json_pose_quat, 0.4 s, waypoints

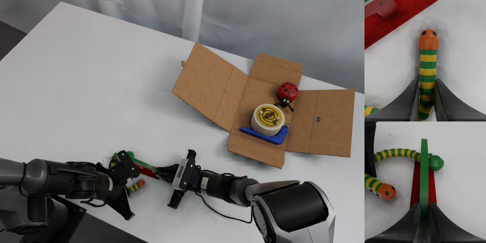R 219 103 20, -7 94 -35, 100 7 1, 8. L 130 167 17, 21 -12 -97, -48 -88 1, 15. Camera 26 -50 732, 45 20 -87, 41 -91 0
{"right": {"position": [0.219, 0.103, 0.020], "rotation": [0.415, -0.556, -0.604, -0.392], "gripper": 0.008}, "left": {"position": [0.130, 0.167, 0.017], "rotation": [0.034, 0.961, -0.247, 0.116], "gripper": 0.015}}

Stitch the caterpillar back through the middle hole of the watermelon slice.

{"right": {"position": [0.219, 0.103, 0.021], "gripper": 0.000}, "left": {"position": [0.142, 0.169, 0.019], "rotation": [0.013, 0.989, -0.072, 0.125], "gripper": 0.000}}
